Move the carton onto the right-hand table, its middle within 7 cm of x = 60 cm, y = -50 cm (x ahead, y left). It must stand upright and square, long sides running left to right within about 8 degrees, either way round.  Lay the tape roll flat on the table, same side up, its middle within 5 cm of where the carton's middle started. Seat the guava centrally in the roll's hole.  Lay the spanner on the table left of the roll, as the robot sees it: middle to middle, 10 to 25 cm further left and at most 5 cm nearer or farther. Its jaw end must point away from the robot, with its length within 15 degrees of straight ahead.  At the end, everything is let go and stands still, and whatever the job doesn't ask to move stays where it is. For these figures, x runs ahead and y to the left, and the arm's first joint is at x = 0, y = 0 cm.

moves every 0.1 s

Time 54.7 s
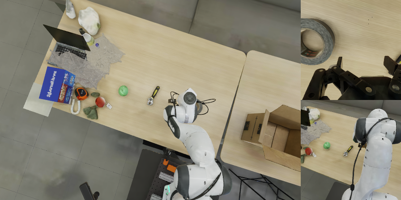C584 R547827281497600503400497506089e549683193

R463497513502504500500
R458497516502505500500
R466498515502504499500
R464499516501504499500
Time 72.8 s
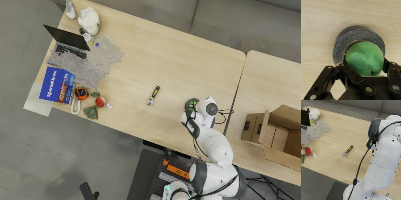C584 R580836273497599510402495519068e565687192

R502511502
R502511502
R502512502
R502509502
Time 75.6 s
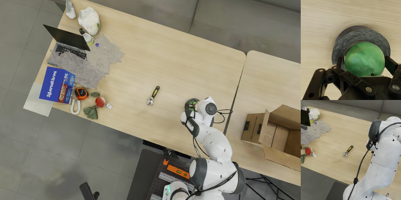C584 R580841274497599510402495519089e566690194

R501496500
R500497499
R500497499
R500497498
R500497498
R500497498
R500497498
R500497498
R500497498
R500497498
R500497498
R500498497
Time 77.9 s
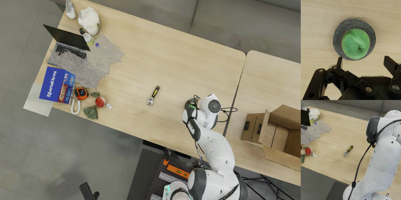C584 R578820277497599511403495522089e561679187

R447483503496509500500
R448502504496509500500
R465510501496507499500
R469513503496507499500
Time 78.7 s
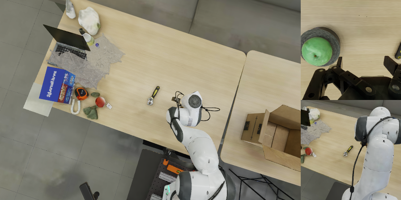C584 R552819280497600508405494531089e550678188

R467516516496507498500
R462517518496507498500
R471515516497506497500
R469516516497506497500
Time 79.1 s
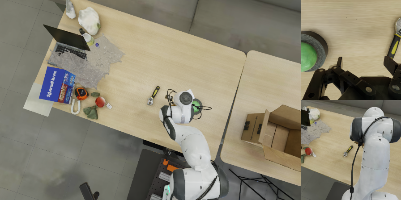C584 R541822283497600506407495535089e545681191

R468517516497506497500
R463517518496507497500
R472515516497506497500
R469516517497506497500
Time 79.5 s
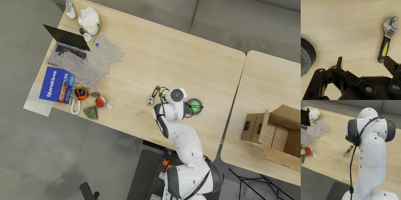C584 R530824287497600505408495539089e540684193

R468517517497506497500
R463518518496507497500
R471517515497506497500
R472517515497506497500
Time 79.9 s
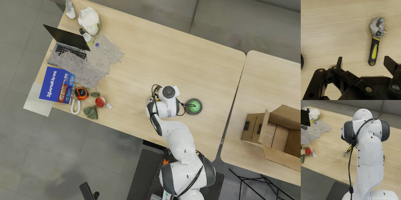C584 R520826290497600503410496543089e536688196

R475516514497505496500
R477515514497505496500
R479514513498505496500
R482514512498505497500
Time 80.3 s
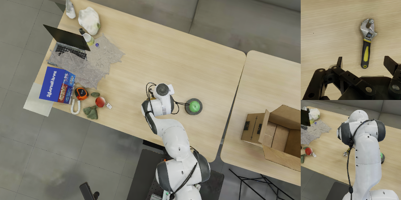C584 R512828292497600502411497546089e532692198

R488513509498504497500
R491512508498504497500
R492511507498503497500
R492511507498503497500
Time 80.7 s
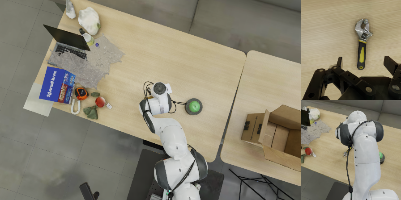C584 R509829294497600502412497547089e530694199

R491511506498503497500
R490511506498504497500
R491511505498504497500
R494510505498503497500
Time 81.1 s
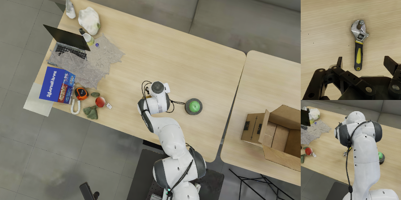C584 R506830295497600501412497548089e529696200

R497509504498503497500
R500509503499502497500
R501509503499502497500
R500509502499502497500
R500508502499502497500
R500508502499502497500
R500508502499502497500
R500508502499502497500
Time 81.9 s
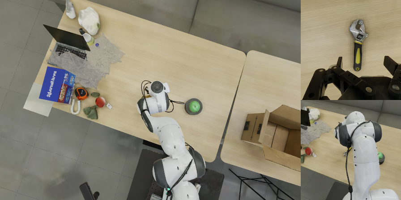C584 R506830295497600501412497548089e529696200

R500508502499502497500
R500508502499502497500
R500506502499501498500
R500503502
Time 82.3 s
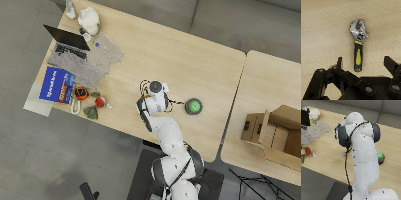C584 R506832295499600500413499549089e528698201

hold
hold
hold
hold
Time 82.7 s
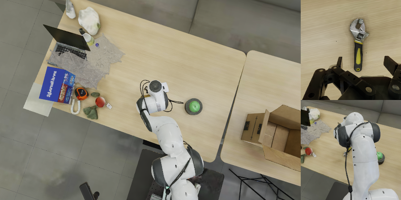C584 R506832296500600500413500549089e528698201

hold
hold
hold
R499512500500500500466
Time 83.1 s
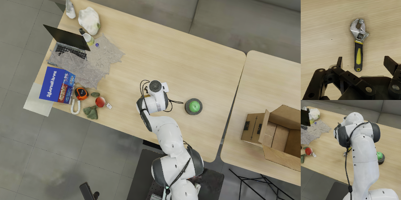C584 R506832295500600500413500549087e528699201

R499522500500500500466
R498532501500499500469
R498535502501499500480
R497533505502499500490
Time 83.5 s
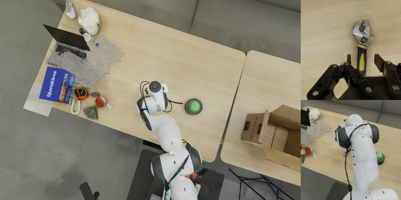C584 R506840294501600497413502549055e527703203

R496526507503499501500
R496520508503499501500
R496516508503499501500
R497513508503499501500
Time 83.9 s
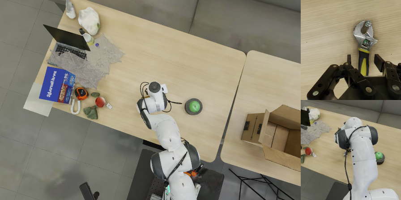C584 R506846294501600497413503549055e527708205

R497511507504500501500
R497508507504500501500
R497508506503500501500
R497509506503500501500
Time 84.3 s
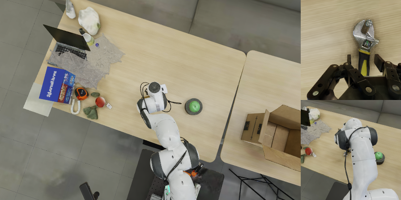C584 R506849294501600497413502549055e527710205

R497510506503500501500
R497508505503500501500
R497505505503500501500
R497503505503500501500
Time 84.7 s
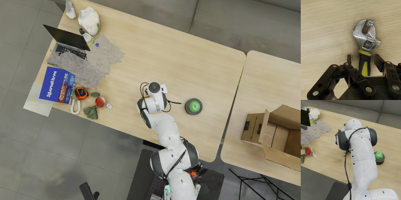C584 R506851294501600497413503549055e526712206

R497501506504500501500
R497501505503500501500
R497501505503500501500
R498501504503500501500
R498501504503500501500
R498501504503500501500
R498501504503500501500
R498501504503500501500
R498501503
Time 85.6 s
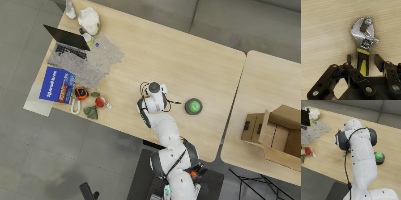C584 R506851296501600499413501549055e526712206

hold
hold
hold
hold
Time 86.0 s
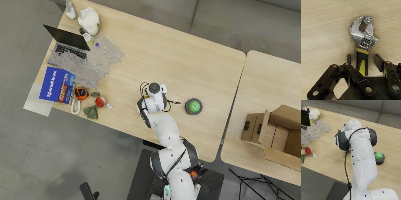C584 R505851296500600500413500549055e526712206

hold
R500500498
R500500498
R500500497
R500500497
R500499498
R500499498
R500499498
R500499498
R500499498500500500460
R500499498500500500460
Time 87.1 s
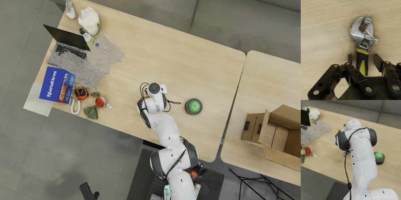C584 R505851296500600500413500548047e526712206

R500498498500500500460
R501498498500500500460
R501499497499500500469
R501499497499500500472
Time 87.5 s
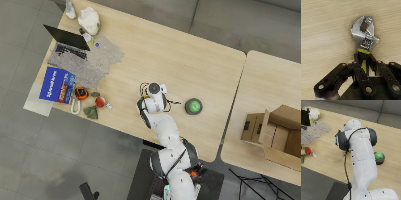C584 R505851296500600500412500548028e526712206

R501499497499500500472
R501499497499500500472
R501499497
R501499497
R501499497
R501499497
R501499497
R501499497
R501499497
R501499498
hold
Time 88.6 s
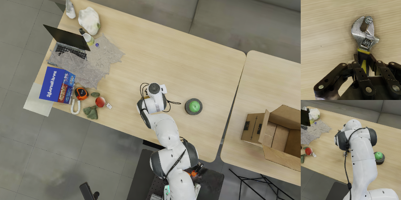C584 R505851296500600500412500548028e526712206

R501490499
R502480499
R502477500500492500490
R502475501500484500490
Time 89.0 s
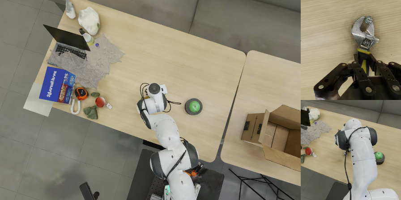C584 R505849295500600500411500546028e527710205

R503476501500477500490
R504479500499473500490
R504481500499471501490
R504482501499470501490
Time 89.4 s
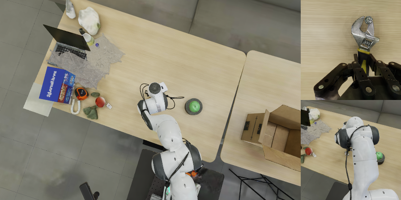C584 R507844295501600500403501524028e529706204

R505482502500470501490
R505482502500470501490
R506483501500470501490
R506483501500470501490
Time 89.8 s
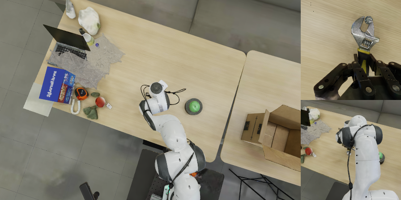C584 R509841294501600500400501496028e532704204

R507484501500470501490
R508484502500470501490
R509485502500470500490
R510485503500470500490
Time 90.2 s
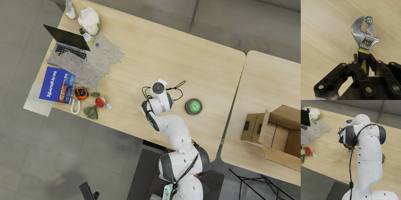C584 R511839294501600500405500468028e536702204

R511486503500470500490
R511486503500470501490
R512487503500470501490
R513487503501470501490
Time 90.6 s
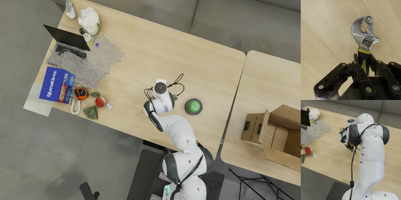C584 R514838293500600499418500443028e540701204

R514488503501470501490
R515488503501470500490
R515489504501470500490
R516490504501470500490
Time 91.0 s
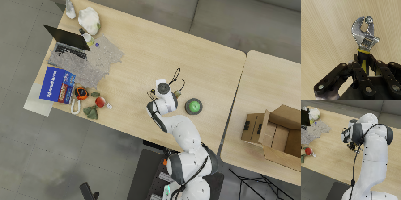C584 R518837292501600499438500422028e545700203

R517490504501470501490
R519491504501471501490
R520491504501471501490
R520491504501471501490
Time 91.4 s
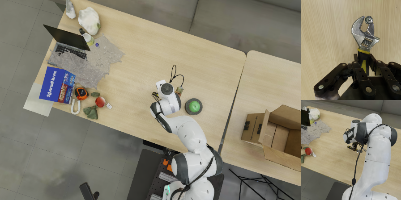C584 R523837291500600499462499407028e549699203

R519492505501470501490
R518492505501470500490
R517493506502471500490
R516494506502471500490
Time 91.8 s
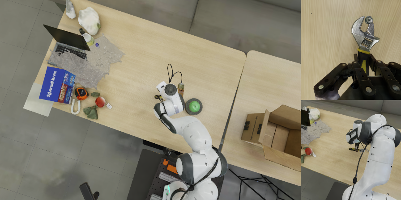C584 R528838289501600498490498401028e554699202

R515495507502471501490
R515496508502471501490
R514497509502471501490
R513499509502471501490
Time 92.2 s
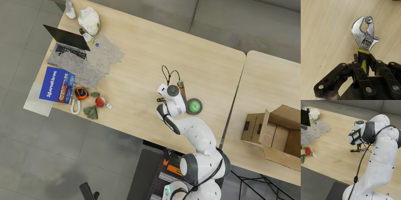C584 R532838288501600498518498402028e558699201

R511501510501471502490
R510503511501471502490
R509504512501471502490
R509505513502472502490
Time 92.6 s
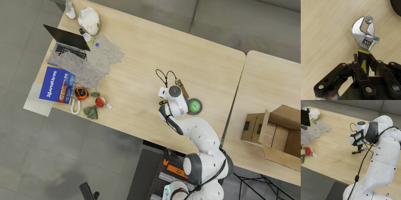C584 R535839287501600498546498411028e561700201

R508506514502472502490
R507506514502472502490
R506507515502472502490
R505507516502472502490
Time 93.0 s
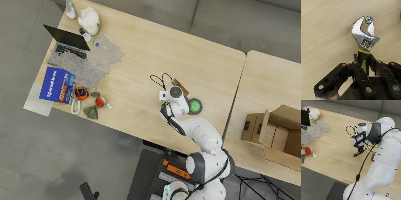C584 R536842286501600498569498427028e564702201

R504508517502472502490
R504509518502472502490
R504509519502476502490
R504509520502479502490
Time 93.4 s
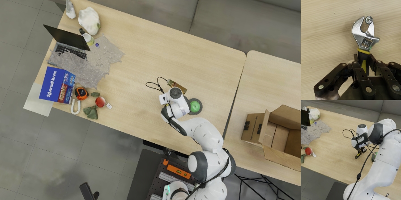C584 R536845285501600498586498448028e566704202

R504509521502486501490
R504508521502491501490
R504508521502495501490
R504508521503497501490
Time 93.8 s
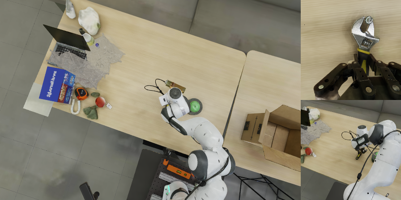C584 R536848285501600497590498457028e567707203

R504507521503499501490
R504507521503499501490
R504508521503500501490
R504507522503500501490
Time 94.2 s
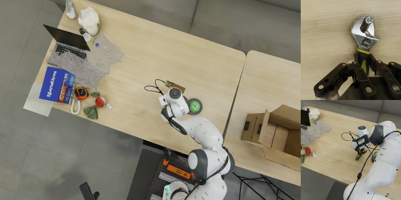C584 R536850285501600497590498457028e567708203

R504505522503500501490
R504503522503500501490
R504501522503499501490
R504501521503499501490
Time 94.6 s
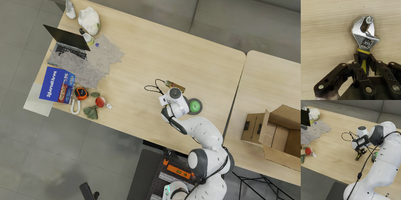C584 R536851285501600497590498457028e567709204

R504501521503499501490
R504501520503500501490
R504501520503500501490
R504501520503500501490
R504501520503500501490
R504501520503500501490
R504501520503500501490
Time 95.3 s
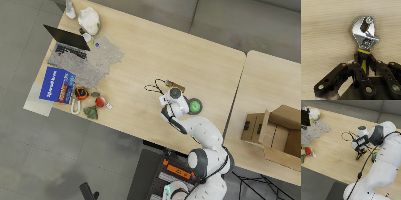C584 R537851286500600497591498458028e567710204

R503501519503500501490
R502501515
R501501509
R500500505
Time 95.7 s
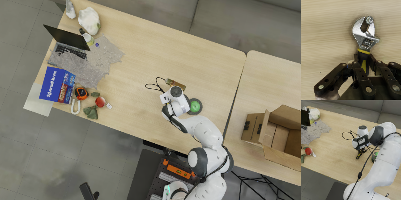C584 R537851289500600499591500458028e567711204

R500500504
R500500503
R500500503
R500500503
R500500503
R500500503
R500500502
hold
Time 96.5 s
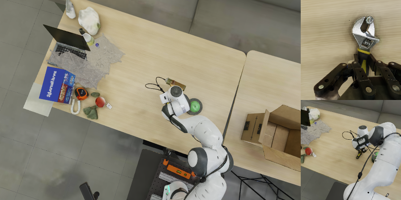C584 R537851290500600500591500458028e567712204

hold
hold
hold
R500500500500500500534
R500500500500500500535
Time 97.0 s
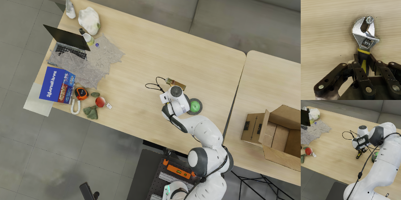C584 R537851290500600500591500458032e568712204

R500500500500500500535
R500499500500500500525
R500499499500500500515
R500498499500500500506
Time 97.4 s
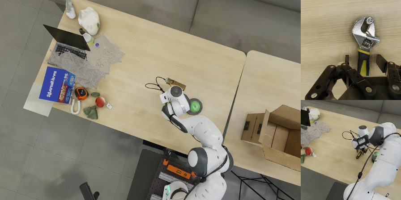C584 R537851291500600500591500458062e568712204

R501488499
R501477499
R501455498
R503436496
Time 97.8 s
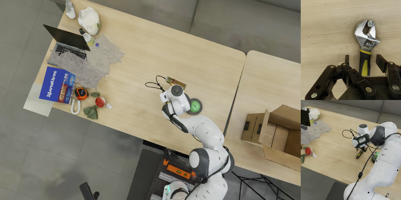C584 R536846293498600502591502458062e569710203

R504422491
R504417486497500498500
R504429481497500498500
R503444479497500498500
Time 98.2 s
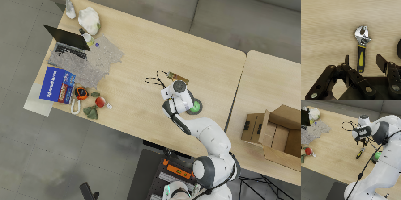C584 R537824296498600503591503458062e569699198

R503467478497500498500
R502484479497500498500
R502494480497501499500
R501497482497501499500
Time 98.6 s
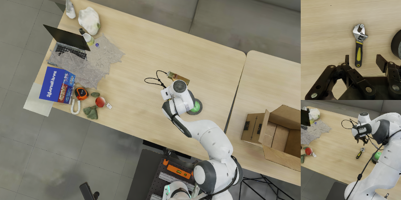C584 R537819294499600502591501458062e569694196

R502497485497501499500
R502495486
R502495487
R502495487
R502495487
R502495487
R502495487
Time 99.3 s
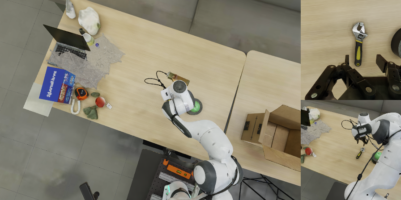C584 R537820293499600501591501458062e569693195

R502494489
R503495492
R503496495
R503498497
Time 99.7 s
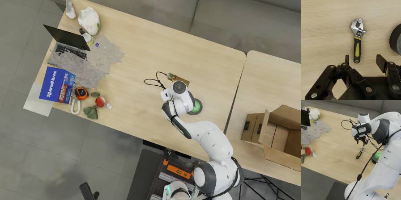C584 R537818291500600500591500458062e569692194

R503500499
R503501499
R503501500
R503500500
R502500500
R502500500
hold
R502500500
R502500500
hold
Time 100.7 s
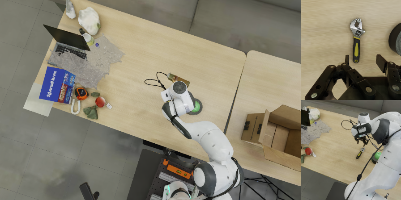C584 R537818290500600499591500458062e569691194

hold
hold
hold
hold
hold
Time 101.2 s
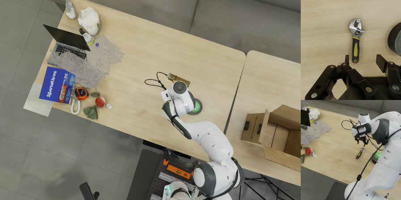C584 R538818290500600499591499458062e568691194

hold
hold
hold
hold
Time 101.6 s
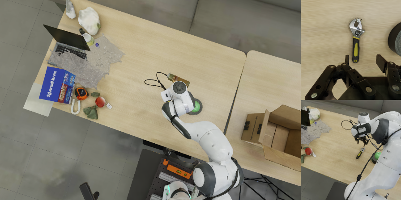C584 R537818290501600499591499458062e568691194

hold
hold
hold
hold
